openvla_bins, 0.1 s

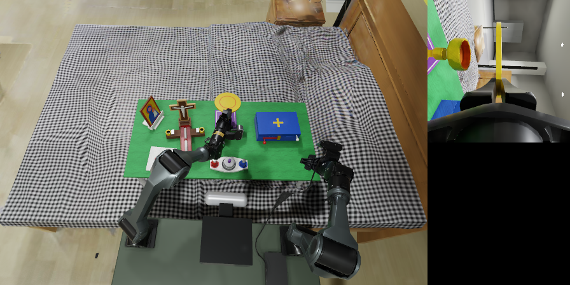R 408 84 971, 16 -4 99, -95 -29 14, 66. L 68 -135 1113, 33 -79 52, 2 -54 -84, 6. Camera 1347, 2 -47 -88

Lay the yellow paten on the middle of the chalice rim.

128 128 128 128 128 128 195 127 128 130 128 129 129 0
